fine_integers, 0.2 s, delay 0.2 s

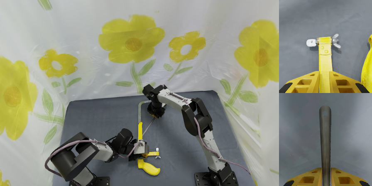R 368 -49 13, -3 0 -100, -60 -80 2, 9. L 142 24 31, -4 -83 -56, -100 6 -2, 11. Camera -107 47 950, 57 0 -82, -4 -100 -2
36799,-4913,1254,29723,-9880,-398,898,14189,2442,3062,15743,-16814,8570,1056

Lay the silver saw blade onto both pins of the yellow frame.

40083,-8908,1732,30069,-8620,-96,0,14047,4116,598,16792,-17053,7879,1042
